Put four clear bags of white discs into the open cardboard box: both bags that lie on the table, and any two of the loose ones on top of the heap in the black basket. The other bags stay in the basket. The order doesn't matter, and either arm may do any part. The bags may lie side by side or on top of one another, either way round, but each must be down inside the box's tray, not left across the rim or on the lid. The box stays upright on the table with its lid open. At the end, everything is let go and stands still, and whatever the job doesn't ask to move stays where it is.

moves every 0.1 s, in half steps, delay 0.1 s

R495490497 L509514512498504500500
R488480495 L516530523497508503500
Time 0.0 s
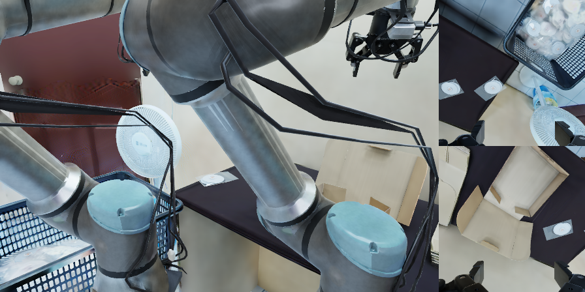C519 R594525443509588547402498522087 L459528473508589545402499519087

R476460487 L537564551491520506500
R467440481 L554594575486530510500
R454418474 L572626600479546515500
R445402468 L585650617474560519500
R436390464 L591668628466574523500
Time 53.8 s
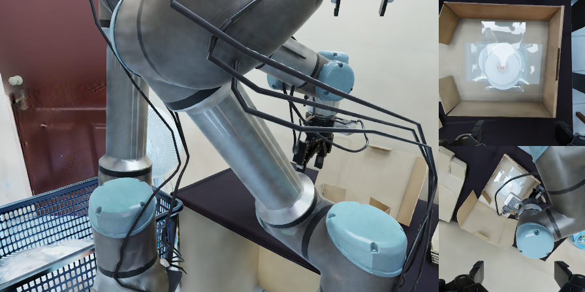C519 R575491432509588547402498522087 L561592449492599508426500432087

hold
hold
hold
hold
hold
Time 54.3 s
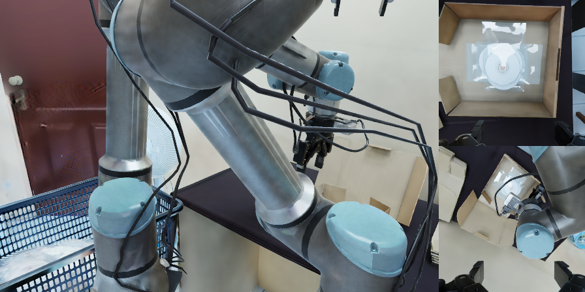C519 R575491432509588547402498522087 L562591449492599508426500432087

hold
hold
hold
hold
hold
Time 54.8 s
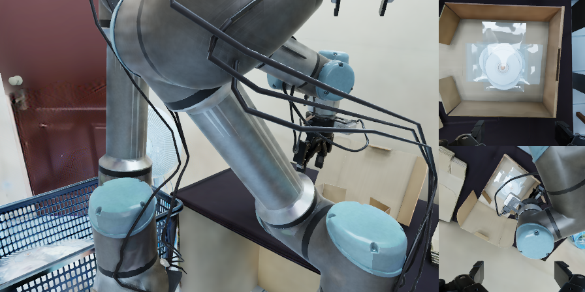C519 R575491432509588547402498522087 L562591449492599508426500432087

done
